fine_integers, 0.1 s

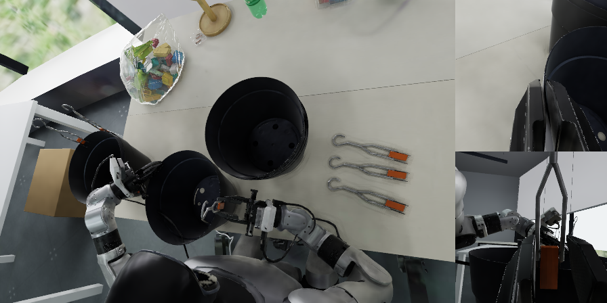R 152 70 192, 5 82 57, 99 -11 6, 23. L 240 287 174, 68 -63 -38, -62 -77 18, 3. Camera 155 -204 718, 20 46 -87, 13 -89 -44
15158,7022,19209,-7588,-7674,-15667,2311,23993,28688,17414,21717,-6192,13456,336

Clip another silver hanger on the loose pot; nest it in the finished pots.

15361,7559,17217,-8259,-7898,-15331,0,23997,28698,17433,21719,-6196,13468,0
